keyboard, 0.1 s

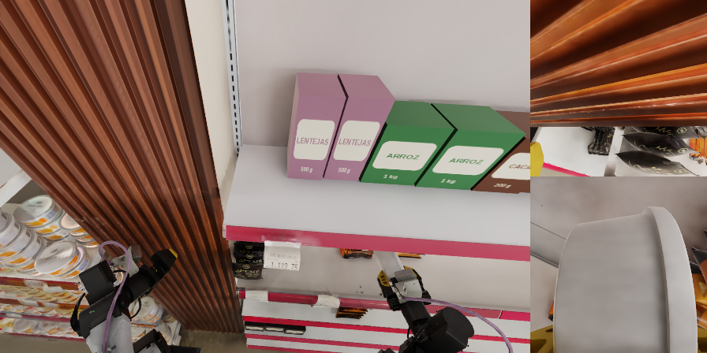R 391 643 258, -4 15 99, 89 -44 10, 48. L -284 678 289, 38 49 78, 58 -79 21, 94. Camera 852, 2 71 71, 100 -3 0

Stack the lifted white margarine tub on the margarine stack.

R> a8 r2 i1 q2 l1 x43 L> d13 r5 s2 e2 l2
